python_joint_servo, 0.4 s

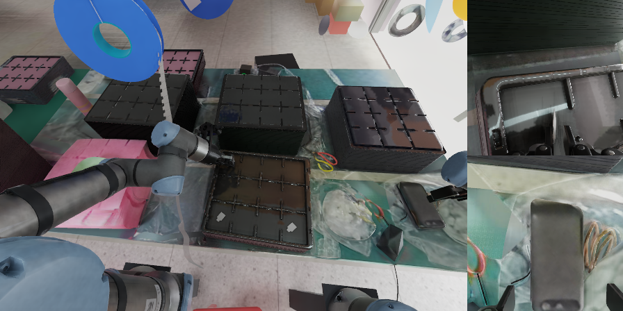R joints -115 -88 -124 -54 93 -32, 346 -622 119, 8 1 -100, 12 -99 0, 87. L joints -87 -92 -135 -30 58 9, 440 76 99, 21 -52 -83, -23 -85 47, 14. Camera 66 1 750, 53 9 -84, 9 -99 -4
right.servo_j([-2.001, -1.536, -2.164, -0.945, 1.616, -0.558])
right.gripper.move(0.087)
left.servo_j([-1.527, -1.598, -2.365, -0.521, 1.016, 0.150])
left.gripper.move(0.014)

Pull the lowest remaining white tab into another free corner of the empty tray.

right.gripper.move(0.088)
left.servo_j([-1.447, -1.390, -2.396, -0.721, 1.024, 0.258])
left.gripper.move(0.027)
